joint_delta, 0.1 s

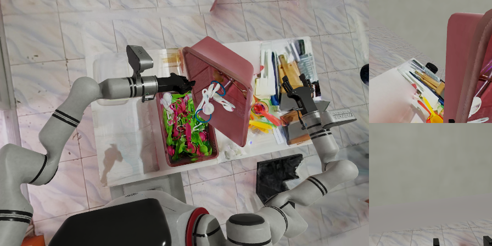R joints -12 86 -35 -61 -78 -68 106, 344 -618 298, 96 -2 -29, -2 -100 1, 63. L joints -74 -120 102 34 69 49 -134, 392 -250 259, 5 -94 -34, -79 -25 56, 7. Camera 232 -88 866, 4 -18 -98, -18 -97 17

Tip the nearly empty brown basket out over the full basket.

L594464443499450545682493
